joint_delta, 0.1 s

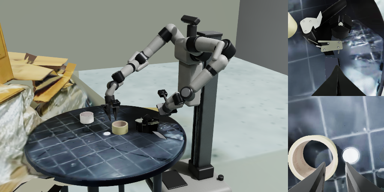R joints -46 0 -52 -65 -17 36 -67, 523 96 90, -3 34 -94, 100 9 0, 29. L joints -32 99 -61 -116 27 -24 -49, 283 249 142, 3 -71 -70, -100 -3 0, 0. Camera 919 1697 827, -32 -88 -34, -94 34 0

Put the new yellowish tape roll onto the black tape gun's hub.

R518482504539480473517501
